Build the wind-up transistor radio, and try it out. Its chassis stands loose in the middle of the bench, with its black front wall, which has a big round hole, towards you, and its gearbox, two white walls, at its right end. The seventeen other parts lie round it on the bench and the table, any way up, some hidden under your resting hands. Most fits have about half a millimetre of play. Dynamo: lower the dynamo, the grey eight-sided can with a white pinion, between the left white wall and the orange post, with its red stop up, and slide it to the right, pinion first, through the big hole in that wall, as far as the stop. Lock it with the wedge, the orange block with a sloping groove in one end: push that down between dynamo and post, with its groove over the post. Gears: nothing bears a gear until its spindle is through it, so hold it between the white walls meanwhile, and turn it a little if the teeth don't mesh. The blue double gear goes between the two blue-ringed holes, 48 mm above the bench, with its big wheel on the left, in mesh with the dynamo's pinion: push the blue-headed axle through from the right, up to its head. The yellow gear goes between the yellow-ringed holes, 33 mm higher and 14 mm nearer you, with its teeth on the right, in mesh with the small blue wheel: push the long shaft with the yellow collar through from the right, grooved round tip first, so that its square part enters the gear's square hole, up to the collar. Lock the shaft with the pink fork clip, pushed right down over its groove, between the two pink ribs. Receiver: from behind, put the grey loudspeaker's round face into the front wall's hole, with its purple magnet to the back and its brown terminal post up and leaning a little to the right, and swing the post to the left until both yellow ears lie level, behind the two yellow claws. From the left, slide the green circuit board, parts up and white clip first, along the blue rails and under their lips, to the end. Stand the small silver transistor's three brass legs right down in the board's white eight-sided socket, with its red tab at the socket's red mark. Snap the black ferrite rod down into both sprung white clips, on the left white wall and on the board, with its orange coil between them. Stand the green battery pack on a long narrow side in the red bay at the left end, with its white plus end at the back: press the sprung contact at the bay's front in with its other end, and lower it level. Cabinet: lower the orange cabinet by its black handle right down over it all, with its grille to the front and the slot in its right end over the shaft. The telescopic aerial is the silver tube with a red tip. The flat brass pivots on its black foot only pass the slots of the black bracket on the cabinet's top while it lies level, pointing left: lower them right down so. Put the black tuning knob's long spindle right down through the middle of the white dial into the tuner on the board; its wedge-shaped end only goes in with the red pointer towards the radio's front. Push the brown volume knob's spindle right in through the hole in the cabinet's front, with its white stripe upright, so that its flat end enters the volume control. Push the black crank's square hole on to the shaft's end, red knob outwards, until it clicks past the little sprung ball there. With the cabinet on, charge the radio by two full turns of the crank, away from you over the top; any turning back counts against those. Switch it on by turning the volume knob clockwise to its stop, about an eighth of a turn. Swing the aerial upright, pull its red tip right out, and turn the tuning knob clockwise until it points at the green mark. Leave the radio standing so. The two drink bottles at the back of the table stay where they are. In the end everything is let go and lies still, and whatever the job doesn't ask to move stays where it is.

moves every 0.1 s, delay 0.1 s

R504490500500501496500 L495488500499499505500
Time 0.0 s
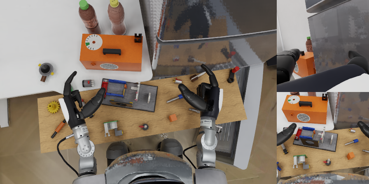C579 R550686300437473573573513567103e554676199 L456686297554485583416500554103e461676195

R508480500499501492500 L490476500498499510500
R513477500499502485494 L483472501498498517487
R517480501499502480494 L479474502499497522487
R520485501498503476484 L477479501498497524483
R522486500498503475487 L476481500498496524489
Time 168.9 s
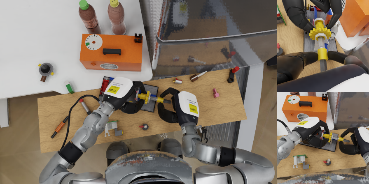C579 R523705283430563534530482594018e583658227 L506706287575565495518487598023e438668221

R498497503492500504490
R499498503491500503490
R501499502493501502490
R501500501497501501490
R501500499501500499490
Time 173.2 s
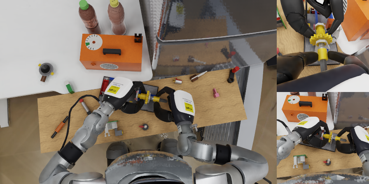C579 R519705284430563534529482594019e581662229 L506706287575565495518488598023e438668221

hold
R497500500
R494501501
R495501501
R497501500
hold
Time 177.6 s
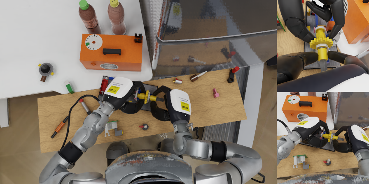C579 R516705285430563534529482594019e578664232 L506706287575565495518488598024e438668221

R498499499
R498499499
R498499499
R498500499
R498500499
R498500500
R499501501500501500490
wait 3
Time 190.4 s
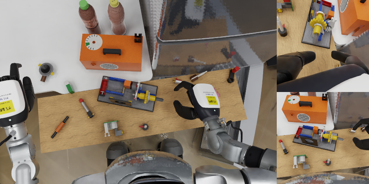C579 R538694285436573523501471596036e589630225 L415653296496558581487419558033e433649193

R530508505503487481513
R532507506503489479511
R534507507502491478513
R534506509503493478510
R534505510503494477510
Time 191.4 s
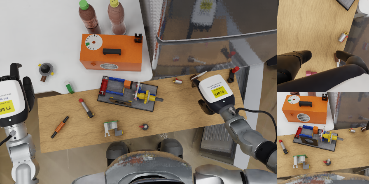C579 R560701289485598516460480589053e588625225 L415653296496558581487419558033e433649193

R537501511504503475500
R537501511504505475500
R537501511504506475500
R538503509503507475500
R538503508504508475500
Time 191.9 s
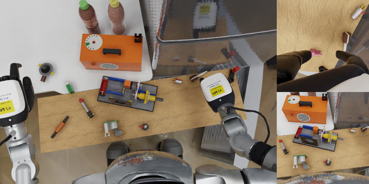C579 R572704291519596519458490590053e588631226 L415653296496558581487419558033e433649193

R538502509505509474500
R537504509506510475500
R536505508507510475500
R531509505506509478500
R525510504506508481500
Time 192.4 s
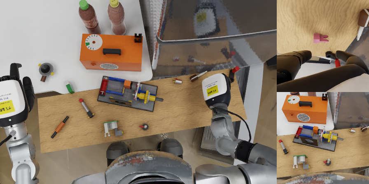C579 R582709294550584521466497594053e587645229 L415653296496558581487419558033e433649193

R520508503504506486500
R513506502503504491500
R509504500502503495500
R505504500502502497500
R505504500502502497500
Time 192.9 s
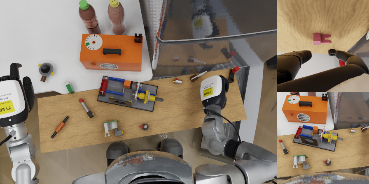C579 R585714294559578522470497595053e584654230 L415653296496558581487419558033e433649193

R505505499501502497500
R504506499
R505505499
R505503499
R507500499
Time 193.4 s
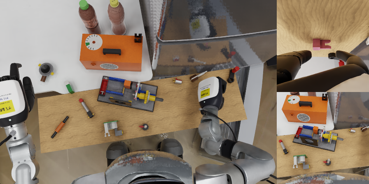C579 R584717294560577521470496595053e583657231 L415653296496558581487419558033e433649193

R507498499
R506498500
R506498500
R507498500
R505498500
R504499500
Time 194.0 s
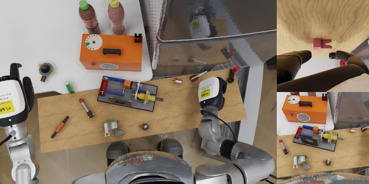C579 R585716294561576521471497596053e583657231 L415653296496558581487419558033e433649193

R503499500
hold
hold
hold
R499502500
R497505499
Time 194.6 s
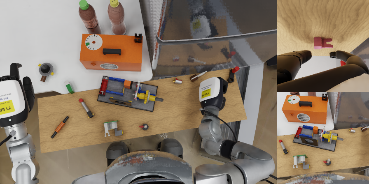C579 R585716294562576521472497596053e583658231 L415653296496558581487419558033e433649193

R496505499
R495506498
R495507497
R495507497
R495507497
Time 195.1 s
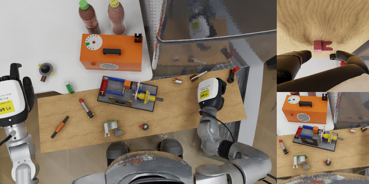C579 R584718294562575522472496596053e582660231 L415653296496558581487419558034e433649193

R494508497
R494508498
R496507498
R497506498
R496507498
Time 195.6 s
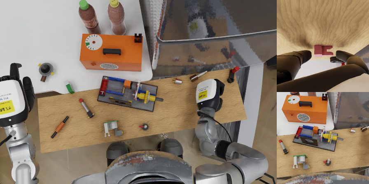C579 R583720293562575521472496596053e580661231 L415653296496558581487419558034e433649193

R497507499
R497507499
R498508498
R498508498
R498508498
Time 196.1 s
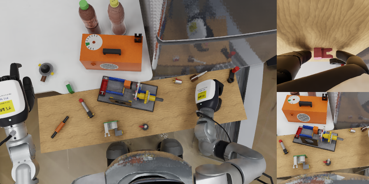C579 R583721293562575522471495596053e580662230 L415653296496558581487419558034e433649193

R500500500500500500500
hold
hold
R496502500
R495500500499499502500
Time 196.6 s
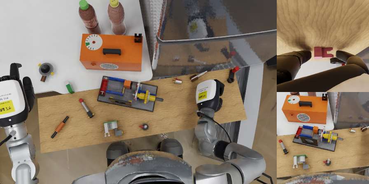C579 R584721294563575522472495596053e580662230 L415653296496558581487419558034e433649193

R494497499497498503500
R494499498497499502500
R495503496
R496506497
R498504499
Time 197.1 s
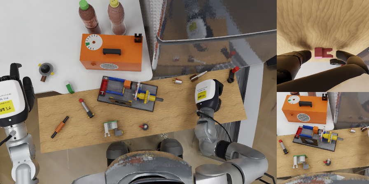C579 R582721293561576521471497596053e580661231 L415653296496558581487419558034e433649193

R499505499
R499505500
R499506500
R500507498
R500508498
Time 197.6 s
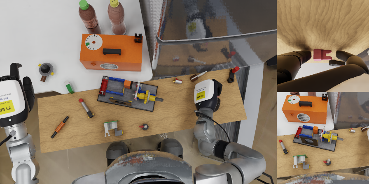C579 R582721294561576522471495596053e580662231 L415653296496558581487419558034e433649193

R500500500500500500500
hold
hold
hold
hold
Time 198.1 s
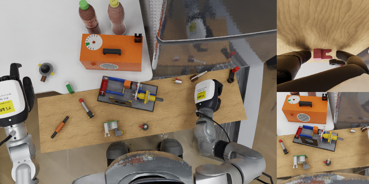C579 R582721293561576522471495596054e580662231 L415653296496558581487419558034e433649193

R499501499500500500482
R500502498499500501482
R501502498499500501489
R501503498
R502503497499501500492
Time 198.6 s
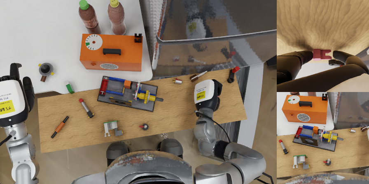C579 R581722293561576523471495595041e580662231 L415653296496558581487419558034e433649193

R503502498499501500492
R503502498
R502502498
R502501499
hold
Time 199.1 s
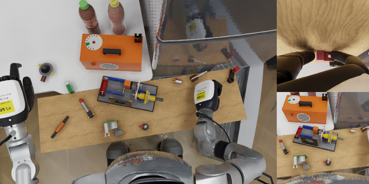C579 R582722293561576522471496596033e580662231 L415653296496558581487419558034e433649193

hold
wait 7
R500497500
R500495500
R499490500
R497486501
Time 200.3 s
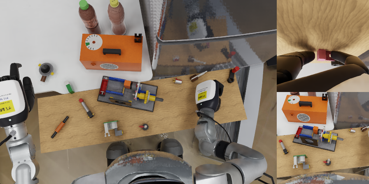C579 R583721292561576520473497596033e581660231 L415653296496558581487419558034e433649193

R493477501501498502500
R490471500500499504500
R481474496500499512500
R473483493499500519500
R470492491499502524500
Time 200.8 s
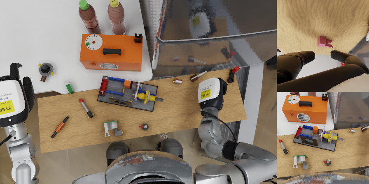C579 R580712290554582519473496596033e585653230 L415653296496558581487419558034e433649193

R470496491499503525500
R471498491500503525500
R471498492500503524500
R471498493500503524500
R471497493500503524500
